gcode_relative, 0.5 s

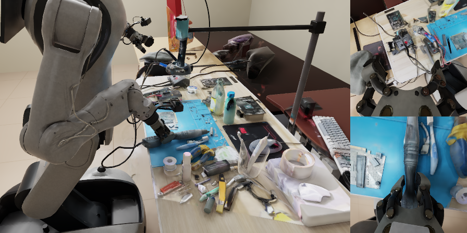R 254 -117 24, 54 7 -84, 12 -99 0, 27. L 257 450 212, 75 -30 -58, -40 -92 -3, 121. Camera 112 -942 618, 17 84 -51, 98 -20 0

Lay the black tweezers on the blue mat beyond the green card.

T1 G91 G1 X-0.4 Y0.2 Z0.1 A0.0 B0.0 C-0.1 S49.7
